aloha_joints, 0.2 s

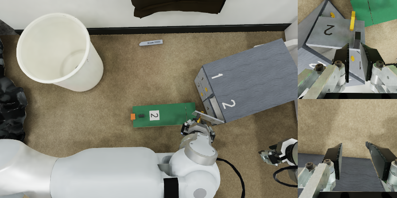R joints -9 18 -67 108 -85 48 -28, 273 -328 189, 0 0 -100, -42 91 0, 40. L joints 18 -76 62 -97 80 -12 69, 362 -115 205, 42 -21 -88, 31 95 -8, 19. Camera 306 1 860, 19 8 -98, 3 -100 -7
[0.323, -1.331, 1.087, -1.690, 1.396, -0.211, 1.197, 0.19, -0.163, 0.313, -1.171, 1.892, -1.487, 0.834, -0.492, 0.40]

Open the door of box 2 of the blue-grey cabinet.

[0.314, -1.318, 0.941, -1.608, 1.205, -0.247, 1.029, 0.20, -0.163, 0.313, -1.171, 1.892, -1.487, 0.834, -0.492, 0.40]
